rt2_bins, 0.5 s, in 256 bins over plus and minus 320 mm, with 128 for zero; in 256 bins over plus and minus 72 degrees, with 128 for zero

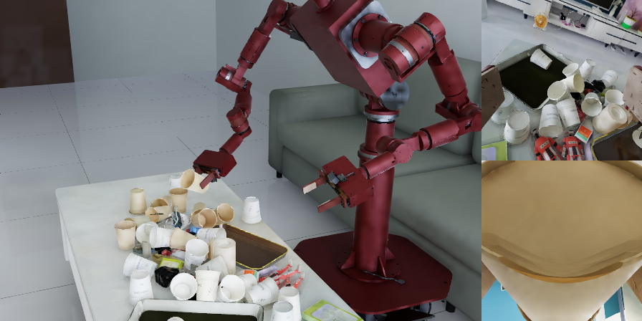R 475 -99 204, 79 43 -44, -43 90 10, 63. L 288 418 331, 94 -2 -35, 10 -95 31, 74. Camera 964 1673 955, -33 -88 -34, -94 35 0

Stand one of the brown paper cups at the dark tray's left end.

0 107 179 151 124 103 178 43 128 128 128 128 128 128 0
